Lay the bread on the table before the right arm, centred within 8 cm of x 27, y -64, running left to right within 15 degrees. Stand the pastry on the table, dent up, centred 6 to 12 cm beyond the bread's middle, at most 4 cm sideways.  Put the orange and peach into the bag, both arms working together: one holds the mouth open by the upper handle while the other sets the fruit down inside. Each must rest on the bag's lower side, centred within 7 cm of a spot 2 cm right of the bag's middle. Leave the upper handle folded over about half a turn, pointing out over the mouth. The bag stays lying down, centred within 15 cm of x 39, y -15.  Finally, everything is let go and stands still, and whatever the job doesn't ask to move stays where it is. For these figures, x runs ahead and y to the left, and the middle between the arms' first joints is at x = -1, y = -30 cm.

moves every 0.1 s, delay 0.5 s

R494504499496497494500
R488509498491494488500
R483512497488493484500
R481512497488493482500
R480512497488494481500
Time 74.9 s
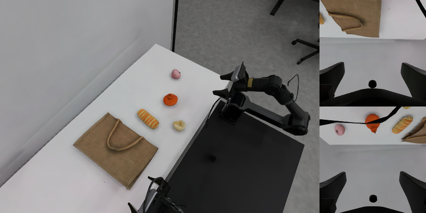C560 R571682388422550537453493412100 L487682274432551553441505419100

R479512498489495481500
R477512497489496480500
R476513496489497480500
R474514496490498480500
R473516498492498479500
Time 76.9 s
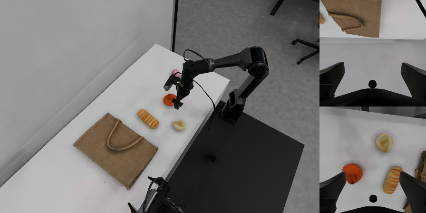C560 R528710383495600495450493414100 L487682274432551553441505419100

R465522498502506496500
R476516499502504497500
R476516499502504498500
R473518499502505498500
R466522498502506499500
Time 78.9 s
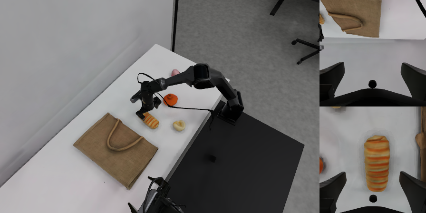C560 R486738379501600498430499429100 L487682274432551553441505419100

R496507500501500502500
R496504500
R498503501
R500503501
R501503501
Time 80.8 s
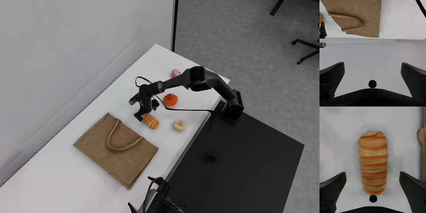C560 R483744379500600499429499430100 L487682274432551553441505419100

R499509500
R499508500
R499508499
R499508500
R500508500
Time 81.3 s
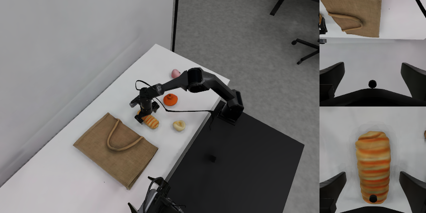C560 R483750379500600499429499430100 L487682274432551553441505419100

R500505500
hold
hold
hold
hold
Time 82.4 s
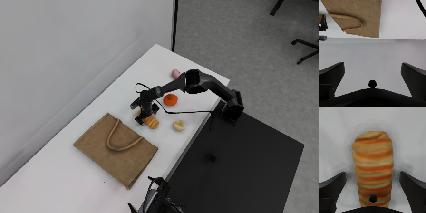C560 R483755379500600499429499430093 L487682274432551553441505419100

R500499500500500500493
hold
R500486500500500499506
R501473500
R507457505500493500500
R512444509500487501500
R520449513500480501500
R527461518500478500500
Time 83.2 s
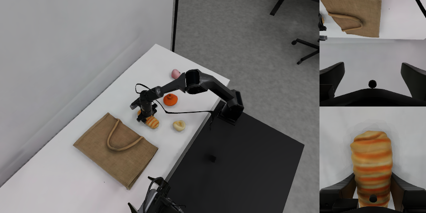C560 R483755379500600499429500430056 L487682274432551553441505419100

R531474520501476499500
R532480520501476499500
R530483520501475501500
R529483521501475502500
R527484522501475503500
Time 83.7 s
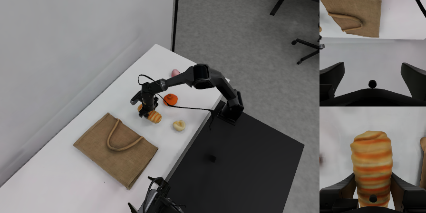C560 R487739381499600499440499420056 L487682274432551553441505419100

R526485522501475504500
R527487522501475504500
R527489522502475504500
R528492521502475503500
R528493521502475503500
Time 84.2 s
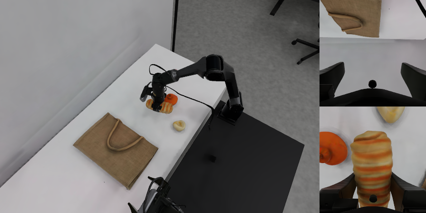C560 R501732388502600499471500404056 L487682274432551553441505419100

R529496522502475503500
R529498523502475502500
R529502523502475502500
R530504523502475501500
R531508524502476500500
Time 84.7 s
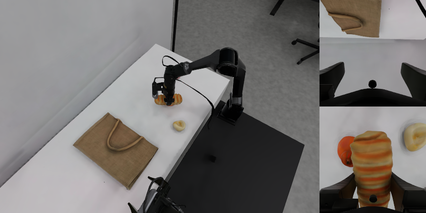C560 R514728396499600500506500400056 L487682274432551553441505419100

R531510524501476500500
R520507517501484501500
R520508517501484500500
R523510518500483500500
R521509516500485500500
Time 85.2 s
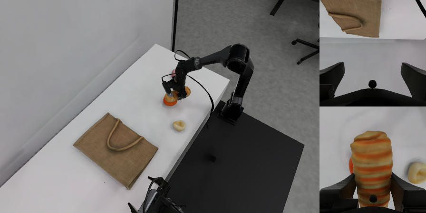C560 R528729405499600501540502408056 L487682274432551553441505419100

R522515516500485500500
R522520517500486500500
R520521516499487500500
R517526512499489499500
R512527509499492500500
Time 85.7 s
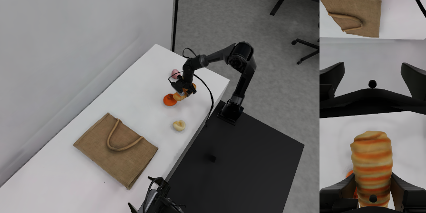C560 R539733412501600501563500422056 L487682274432551553441505419100

R509526506499495500500
R506523504
R503520502
R502517501
R502514501
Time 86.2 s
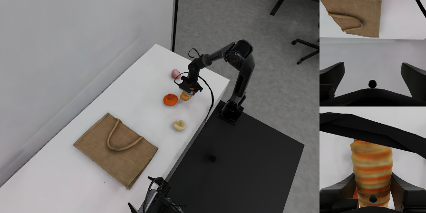C560 R548741418501600501577500436056 L487682274432551553441505419100

R502510501
R501509500
R501510499
R502511499
R502511499
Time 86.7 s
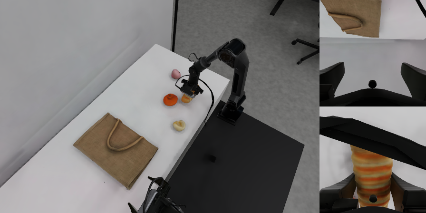C560 R549749419501600501579500439056 L487682274432551553441505419100

R502508499
R501505499
R502504499
R502503499
R502503499
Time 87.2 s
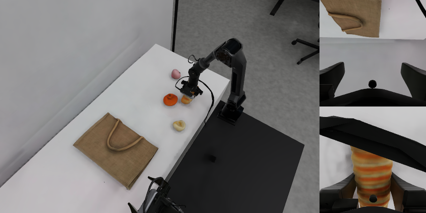C560 R549753419501600501579500439056 L487682274432551553441505419100

R502502499
R502502499
hold
hold
hold
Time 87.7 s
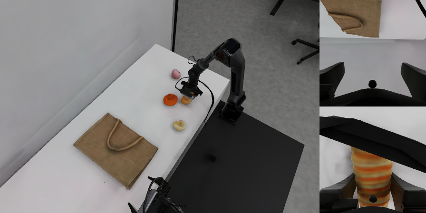C560 R549754419501600501579500439056 L487682274432551553441505419100

hold
R500500500500499500540 L500500500500500500460
R500500500500499500540 L500500500500500500460
R500485500500500500529 L494506507495501494462
R500470500500500500510 L489513514491502488481
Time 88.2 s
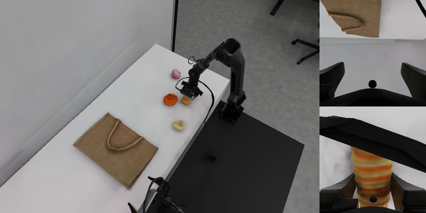C560 R550754419501600500579499438056 L487682274432551553441505419100

R500471500 L489512513492502489493
R498471497 L487511517492502488500
R496471495500501501500 L485513521490503485500
R493474489499501502500 L481517527489504482500
R490479483498501503500 L478517529489504482500
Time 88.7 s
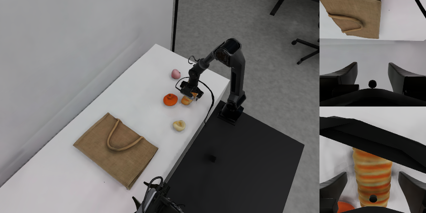C560 R550753419501600501579500439097 L486683275434555551441505419050

R486485472497501503500 L477517530491504484500
R484490463496500504500 L477517529493504486500
R486493459495500504500 L479516528494503487500
R486494458495500504500 L478518529496503488500
R485494458495500504500 L476519531496503489500
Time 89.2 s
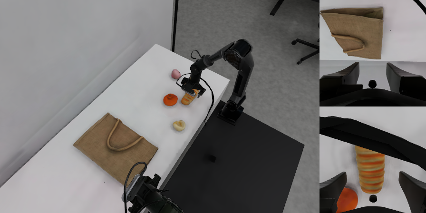C560 R550743417500600500579500438098 L480691281451576542440505420047

R483494458495500505500 L474521533497503490500
R483494458495500505500 L473521533498503492500
R483494459495499505500 L474522533499502493500
R483494459495499505500 L474522533499502494500
R487494471497500504500 L481515525500502496500
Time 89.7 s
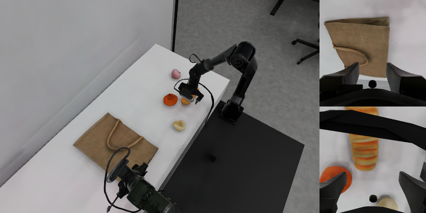C560 R544740403496600494579500439098 L472699291471590533438509422047

R487495473497500504500 L482516526501502497500
R487496471496500504500 L480518528502502498500
R485496466496499504500 L476522533502502498500
R489497474497499503500 L482516526
R491500479497500502500 L482516526
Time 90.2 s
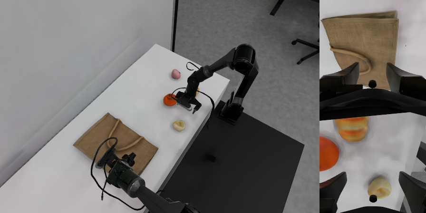C560 R538739386491599486580499441098 L462709303484594529437513423047

R491503482497500502500 L480519528502501499500
R490504480497500502500 L476523533
R492503485 L483517525
R494504490 L483517525503501501500
R495506494 L481519528503501502500
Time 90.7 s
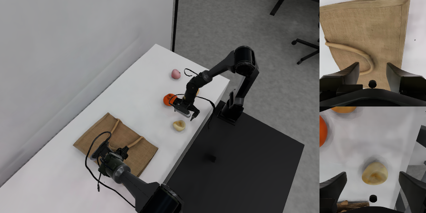C560 R534738375488598482581499442098 L455716312488595530436515425047

R495508494 L476523533503501503500
R496506495 L482517525503501502500
R497503496 L485517523503501502500
R499500497 L487517521503501502500
R499500498 L486518522
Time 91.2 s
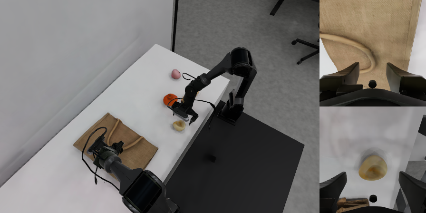C560 R532740370487597479580498441098 L447723321489594531435517425047

R499500498 L488515520
R499500498 L492510515
R499499498 L495510512
L496510510
L496511510501500501500
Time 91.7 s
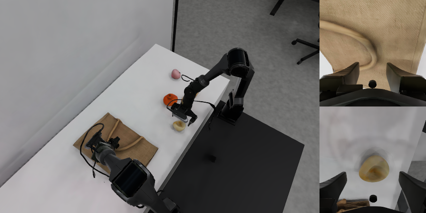C560 R531742369486597479580499440098 L440731329487593534434517427047

L497510510
L497509510
L497509510
L497509509
L498507508
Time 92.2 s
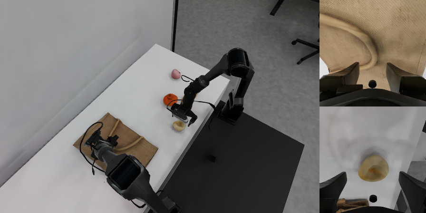C560 R531742369486597479581499441098 L438735333486593534434517427047

L499505506
L499503506
L499502506
L500502505
L500502505
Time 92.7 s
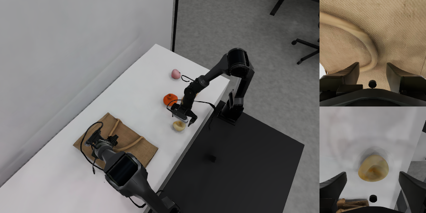C560 R531742369486597479581499441098 L437738334486593535434517427047

L500502504
L500501502
hold
hold
hold
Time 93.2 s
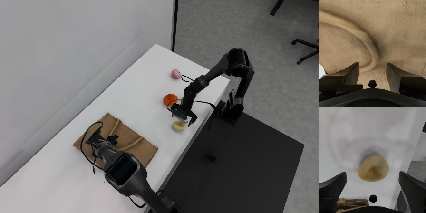C560 R531742369486597479581499441098 L436739335486593535434517427047

R499508498 L500508500
R498515496 L500514500501500501500
R498520495 L500518500
R499521496 L501518499
R501517497 L503514497
R503515497 L503512497
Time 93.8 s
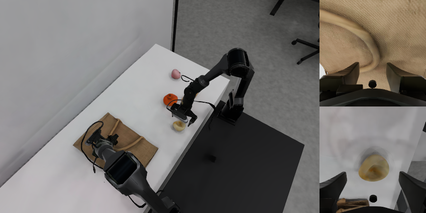C560 R531742369486597479581499441098 L436740336485592535434517427047

R504513497 L503510497
R505513498 L503510497
R505511499 L503508496
R506511499 L504508496
R506511498 L504508496
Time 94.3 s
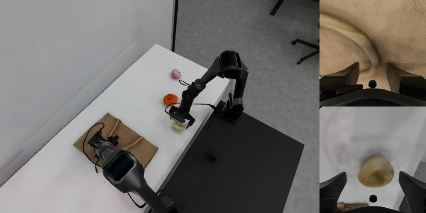C560 R529748367485597479581500441098 L436745337484592537434518427047

R506512498 L503509496
R506509498 L503507496
R506507499 L504505496
R507505500 L504505496
R507504500 L504506495
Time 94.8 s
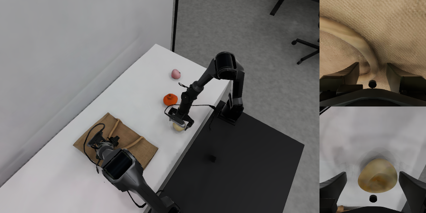C560 R528751367484597479581501441098 L436747337484591537434518427047

R507504500 L504505496
R507504500 L504505496
R506503500 L504505496
R504502500 L504505496
R502501500 L503504496
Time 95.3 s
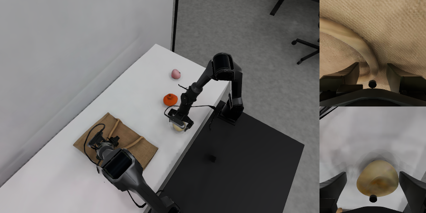C560 R528753366484597479581501441098 L435748337483591537433518427047

L504504496
L504504496
L503504496
R500500500500500500460 L502503498499500499464
R500500500500500500460 L500501500500500500464
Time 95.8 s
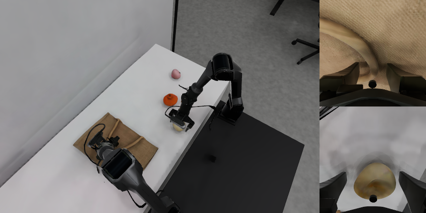C560 R529754366486597479581500441098 L435748337483591537433517427047

R500500500500500500464 L499499501501500501479
R500500500500500500483 L498497502501500501495
R500500500500500500490 L499497502
R500500500500500500490 L499497501
R500500500500500500490 L498497501500501501506
L498497502
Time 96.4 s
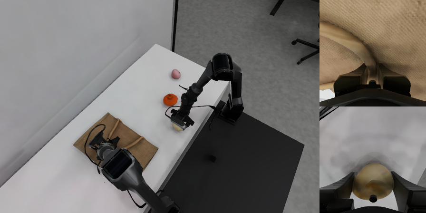C560 R529754366486597479581499441062 L436749337484592537434517427016

L499497502
L499497502
L499497501
L499497501
L499498501
L499498501
L499498501
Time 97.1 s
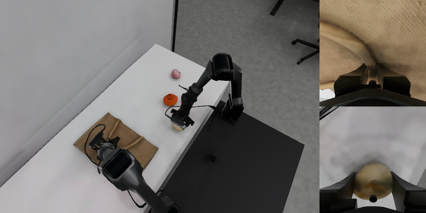C560 R529754366486597479581499441059 L436749337483591537434517427016

L499498501
L499498501
L499498501
L499498501
L499498501
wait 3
R500488500498501500506 L499489500501500498500
R500475500497502500500 L499479500501500497500
R501460505497504501500 L501467501502499495500
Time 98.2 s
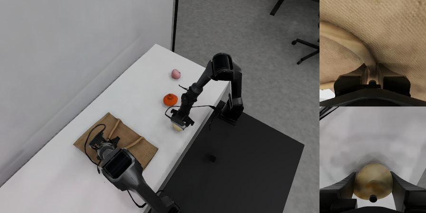C560 R529754366486597479581499441059 L436749337483591537433517428016

R501452512499505501500 L503460501502498493500
R500450526501510503500 L506457504502498492500
R499452538503515505500 L508456508501497492500
R498460544503518507500 L511460511501497493500
R498468545503519507500 L514465513501497493500
R499477535502515506500 L514475512501498494500
R501482535502514504500 L516478515500498495500
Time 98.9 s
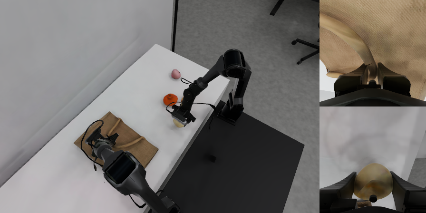C560 R530743368484596478578499437059 L437737338489591539432522430016

R502484538502515503500 L517478518500497495500
R502486535501514503500 L516480517500497495500
R499488538501514502500 L518481519501497495500
R497490542501515502500 L519483520501496496500
R497491541501515501500 L518485520501496496500
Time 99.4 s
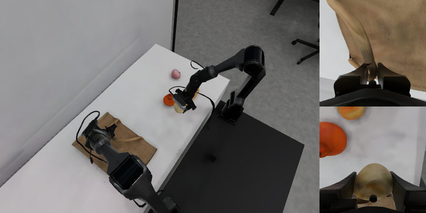C560 R529730384472595486561507421059 L440722343495591541436529428016

R499498542500514499500 L516483518501497496500
R500504542498514497500 L514480515501497496500
R500507543498514497500 L513479514501496496500
R499510544498513497500 L510475509502496496500
R499513543497512496500 L506471505502497496500
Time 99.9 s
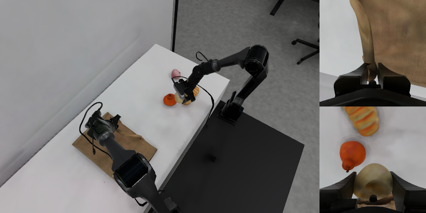C560 R530727399467594494542509410059 L446713351499591541440532427016

R499515543497512496500 L504469502503497496500
R500520540497511497500 L503469501503497496500
R500524537497510498500 L502470500503496496500
R500522531498507499500 L501475500503496496500
R498521525500505500500 L501478500503497496500
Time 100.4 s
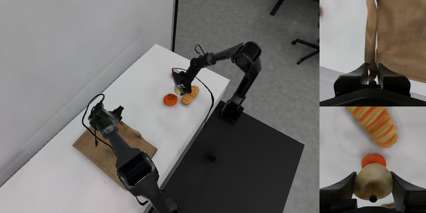C560 R530730415470595497524505403059 L451705356501591542443535426016

R496520520501504501500 L501480501503497496500
R495518517502503501500 L501483501502497496500
R495515514502503502500 L501488501502497497500
R496511512503502502500 L500494501502498498500
R496509510503501502500 L501498501501498498500
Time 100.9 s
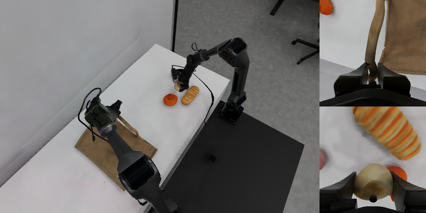C560 R532741427476597494511497401059 L452693356503589545445539426016

R497507509 L501499501501498498500
R498504507 L501499501501498497500
R499504506 L501499501501498498500
R499504506
R499506506
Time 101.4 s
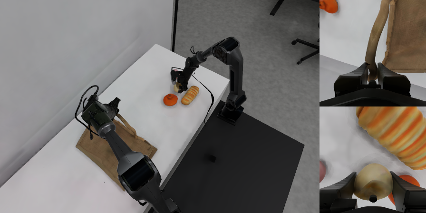C560 R531749431475597495509497400059 L451688356503589546446540426016

R500507505
R500504505
R500501505
R500499504
R500499504
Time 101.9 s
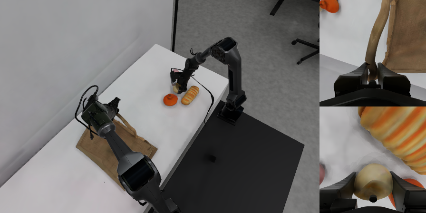C560 R531752431475597496509498400059 L451688356504589546447541426016

R500499504
R500499503
R500499503
R499499502
hold
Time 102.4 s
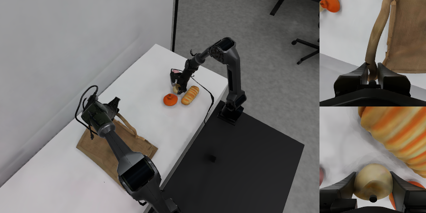C560 R530754432475597496509498400059 L451688356504588547448542425016

hold
R499499501501500499540
R499499501500500499540
R503483501500500500527
R508467500500499501508
R510457496503500500500
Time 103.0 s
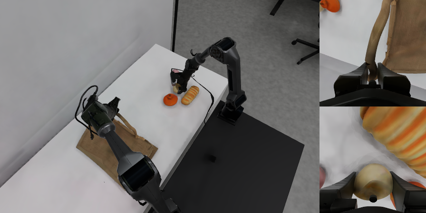C560 R531754432475597497508499400059 L451688356504588547448542425016

R511457491506501499500
R509467481511503500500
R504476474515504502500
R499483471516505507500
R494485473516506513500
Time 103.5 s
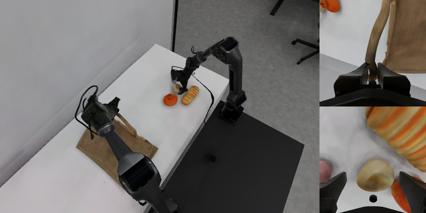C560 R531748434473596499507501400098 L451688356504588547448542425016

R492485475513506518500
R491485476509506522500
R490485477504505523500
R490485477499505524500
R489486476494504524500
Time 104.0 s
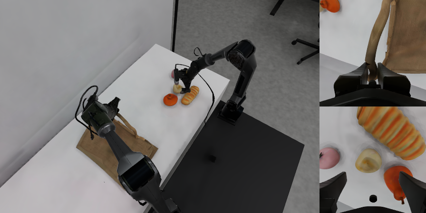C560 R533736426471594517501518402098 L451688356504588547448542425016

R489488476492504523500
R492491482494502516500
R493493484493502515500
R493494485491502514500
R493496485491501513500
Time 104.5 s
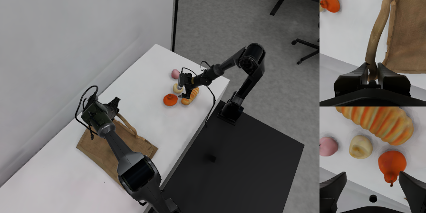C560 R531731417449581529485524404098 L451688356504588547448542425016

R495500488491501510500
R496503490492501508500
R498503492494501505500
R498505494496500503500
R498507496
